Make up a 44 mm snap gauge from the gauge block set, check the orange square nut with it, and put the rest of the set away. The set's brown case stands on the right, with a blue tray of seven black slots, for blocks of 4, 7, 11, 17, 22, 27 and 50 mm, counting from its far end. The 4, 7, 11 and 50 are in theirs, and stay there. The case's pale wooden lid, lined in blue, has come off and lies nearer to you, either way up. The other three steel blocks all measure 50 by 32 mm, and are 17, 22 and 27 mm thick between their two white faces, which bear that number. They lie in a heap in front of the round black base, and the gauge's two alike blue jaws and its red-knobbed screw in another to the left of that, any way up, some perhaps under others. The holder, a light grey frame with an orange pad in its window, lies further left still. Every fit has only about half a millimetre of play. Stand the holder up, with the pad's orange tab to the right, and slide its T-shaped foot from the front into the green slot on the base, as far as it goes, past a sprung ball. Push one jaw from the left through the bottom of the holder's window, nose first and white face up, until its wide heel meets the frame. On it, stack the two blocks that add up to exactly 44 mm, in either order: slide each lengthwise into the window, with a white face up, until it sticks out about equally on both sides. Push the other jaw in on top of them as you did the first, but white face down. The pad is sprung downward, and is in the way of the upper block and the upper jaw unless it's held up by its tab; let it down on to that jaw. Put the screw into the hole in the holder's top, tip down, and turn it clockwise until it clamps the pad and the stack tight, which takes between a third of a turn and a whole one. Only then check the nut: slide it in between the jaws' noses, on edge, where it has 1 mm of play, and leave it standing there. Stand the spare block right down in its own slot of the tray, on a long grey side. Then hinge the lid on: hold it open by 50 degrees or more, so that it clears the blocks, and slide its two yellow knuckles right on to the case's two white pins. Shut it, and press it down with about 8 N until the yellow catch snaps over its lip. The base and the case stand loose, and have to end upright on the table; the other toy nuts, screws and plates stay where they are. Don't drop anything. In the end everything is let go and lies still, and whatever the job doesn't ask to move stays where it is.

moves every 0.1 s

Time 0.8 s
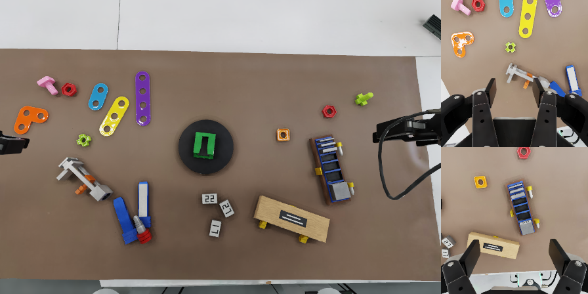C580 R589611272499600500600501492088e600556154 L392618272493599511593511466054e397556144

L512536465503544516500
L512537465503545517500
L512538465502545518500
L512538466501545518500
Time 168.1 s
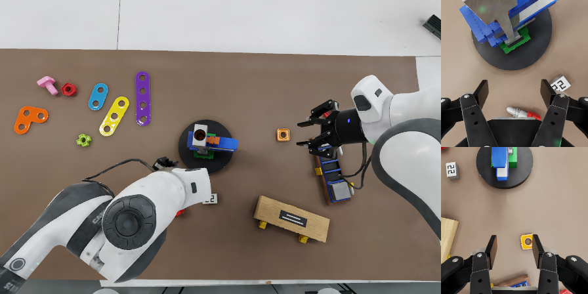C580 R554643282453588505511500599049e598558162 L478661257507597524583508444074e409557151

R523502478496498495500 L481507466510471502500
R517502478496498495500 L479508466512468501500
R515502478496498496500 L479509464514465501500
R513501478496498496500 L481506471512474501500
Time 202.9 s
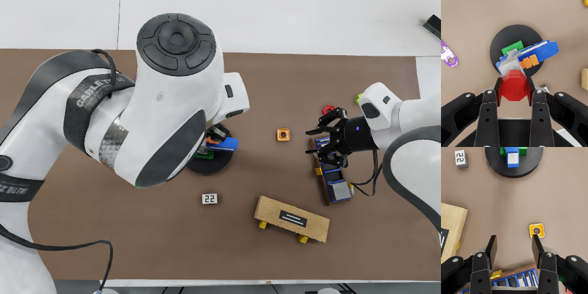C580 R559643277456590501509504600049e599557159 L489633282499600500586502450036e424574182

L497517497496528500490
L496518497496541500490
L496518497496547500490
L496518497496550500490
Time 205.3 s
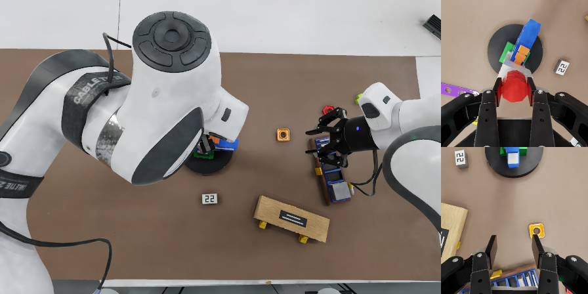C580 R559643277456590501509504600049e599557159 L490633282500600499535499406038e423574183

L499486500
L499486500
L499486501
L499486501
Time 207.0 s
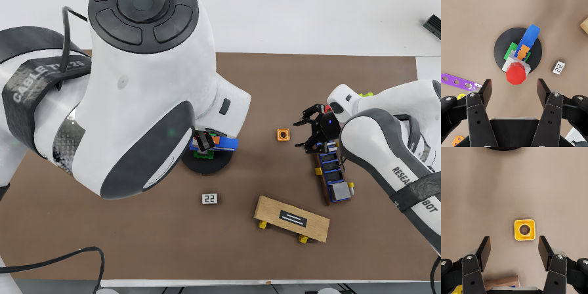C580 R560672288459591498499502600065e597565178 L489619282502600504539503408066e423573181

R493538519502497501500 L481512494496502501500
R492527513 L470513492496502500500
R492514507 L451517487495502499500
R493507504 L438522481495504497500
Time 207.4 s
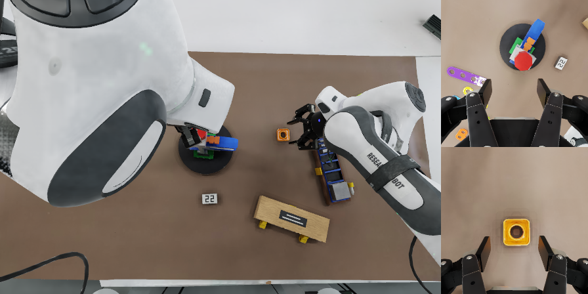C580 R560682292459591498497501600065e596570185 L481612283502600506541504409066e419570178

R494500502 L426529474494504495500
R495498502 L419534469494504492500
R495497501 L414538466494503491500
R496497501 L412541465495503491500
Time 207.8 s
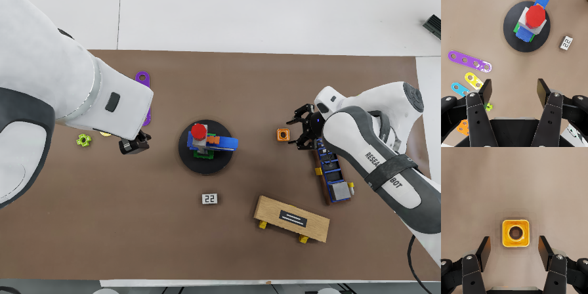C580 R559682292459591498497501600065e596570185 L457610279506600504540502408066e409562167

R496498501 L418541466496503491500
R496498501 L426541467496502490500
R496498501 L440540470496502490500
R498498500 L451540474497502491500
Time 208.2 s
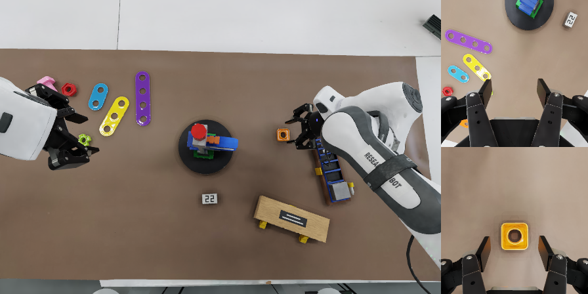C580 R558682292458591499497500600065e596570185 L433610273511599504539499408066e403557154

L467539480497502492500
R502499499 L479539484497502493500
R502499499 L491538487497502493500
L498537490497503493500
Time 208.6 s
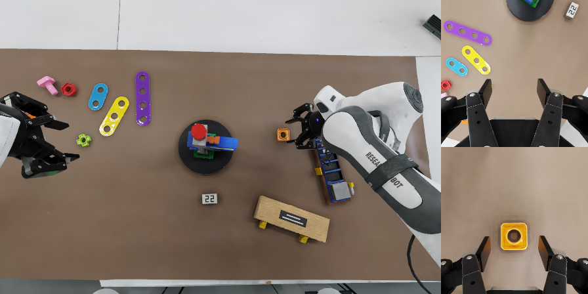C580 R558682292458591499497500600065e596570185 L426611271512599504540499408066e401556150

L501536491497503494500
L501535492497502494500
L501535492497502494500
L501534492497502494500
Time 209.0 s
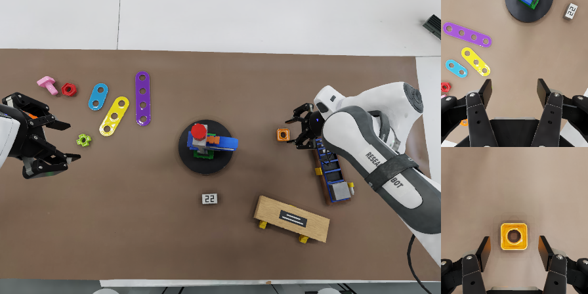C580 R558682292458591499497500600065e596570185 L426612271514599504539498408066e401556149

L500534491497502495500
L499531490496501497500
L500526489496500499500
L501520490496500500500
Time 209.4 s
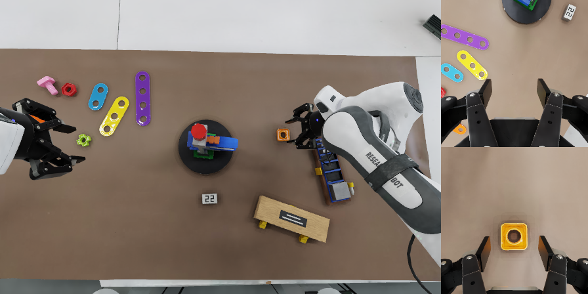C580 R558682292458591499497500600065e596570185 L426618270518598503538496407066e400556148

L501513493
L501506497
hold
L501499501
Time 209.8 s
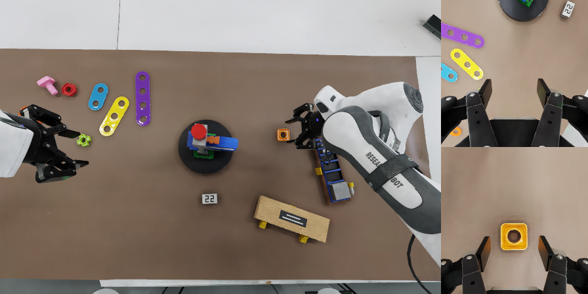C580 R558682292458591499497500600065e596570185 L426620268518598501537494407066e400556148

L501498501
L501498501
L501499501
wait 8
R500503500
R499505500
R498509501
R497513502
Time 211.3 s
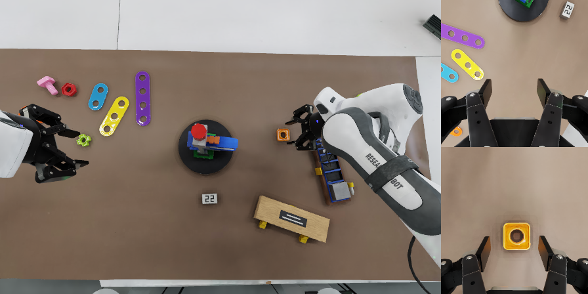C580 R558682291458591498497501600065e596570185 L426620268518598502537495407066e400556148

R495517503
R494521505
R494522506
R493522508
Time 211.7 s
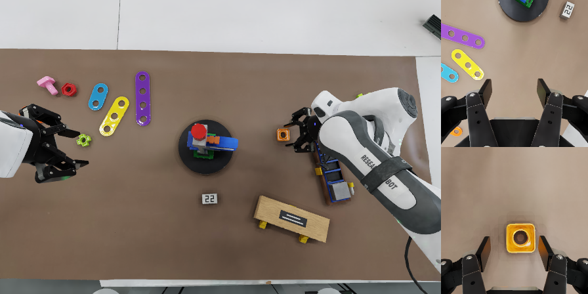C580 R558685290458591498497501600065e596570185 L426620268518598502537495407066e400556148

R494519509
R495516509
R495513509
R496510509
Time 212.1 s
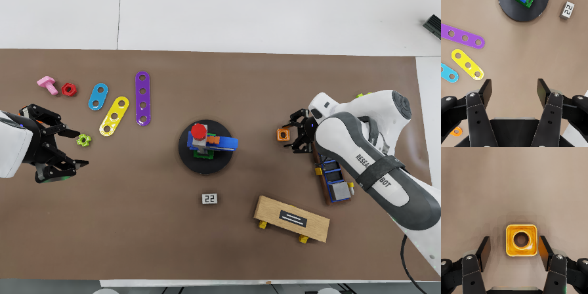C580 R557688290458591498497501600065e596571186 L426620268518598502537495407066e400556148

R496509509
R496508509
R496508509
R496508508
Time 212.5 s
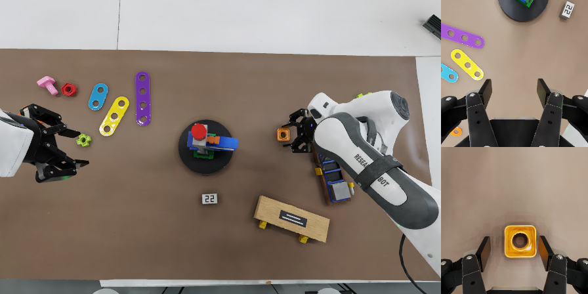C580 R557689290458591499498500600065e596572187 L426620269518598501537494407066e400556148

R497506507
R498503507
R499500506
R499498504
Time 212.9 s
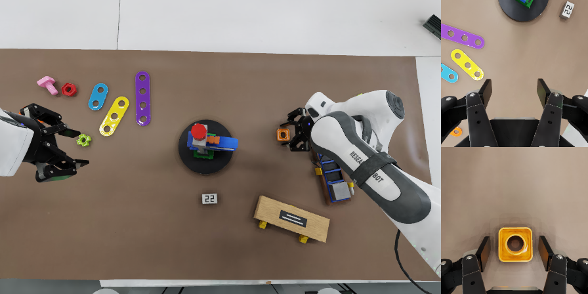C580 R556690292458591499497500600065e595573189 L426620269518598501537494407066e400556149

R500498501
R500498498
R500499497
R500499497
R500499497
R500499497
R500499497
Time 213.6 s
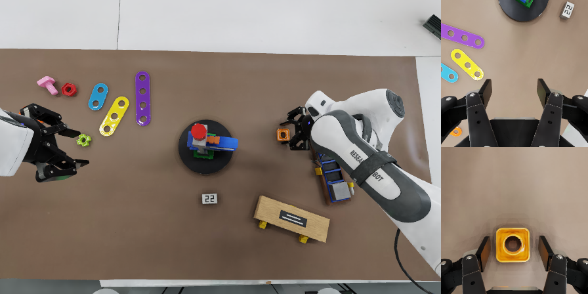C580 R556690293458591499497500600065e595573189 L426620269518598501537494407066e400556149

R500499497
R501499498
R501499498
R501499499
R501499499
R501499499
R501499499
R501499499
R501499499500500500460
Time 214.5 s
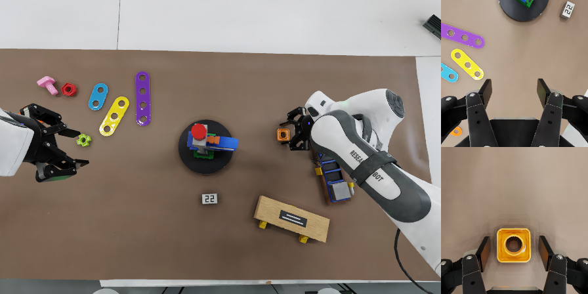C580 R556690292458591499497500600065e595573189 L426620269518598501537494407066e400556149

R501499499500500500460
R501499499500500500460
R501499499500500500460
R501499499500500500460
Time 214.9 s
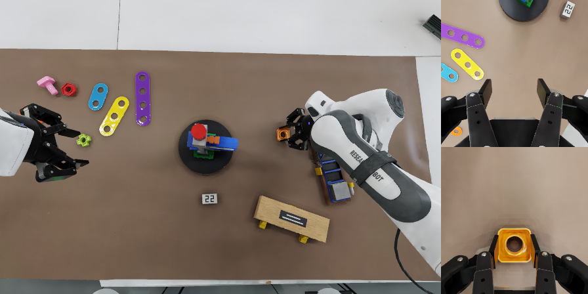C580 R556690292458591499497500600042e595573189 L426620269518598501537494407066e400556149

R501499499500500500460
R501499499500500500460
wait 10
R500497500
R500495500
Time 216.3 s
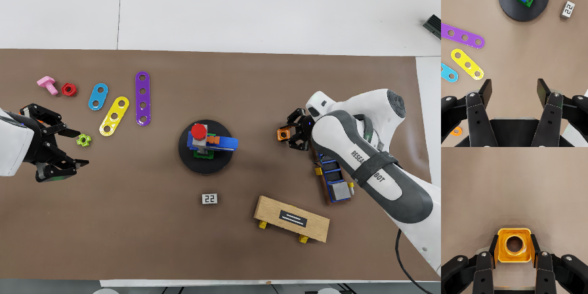C580 R556690292458591499497500600042e596573188 L426620269518598501537494407066e400556149

R500489500
R499483499
R498478498498502500490
R498474497497505501490
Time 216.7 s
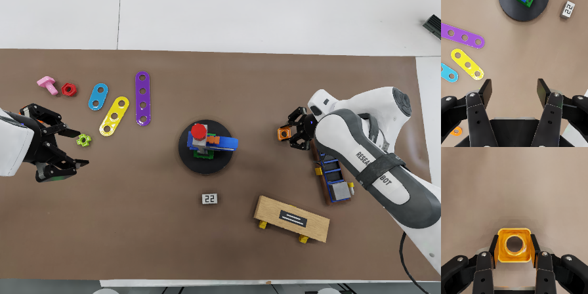C580 R556685292457590499497500600042e596571187 L426620269518598501537494407066e400556149

R496473496493512502490
R494474495491518503490
R489480492487525505490
R486486489484530506490
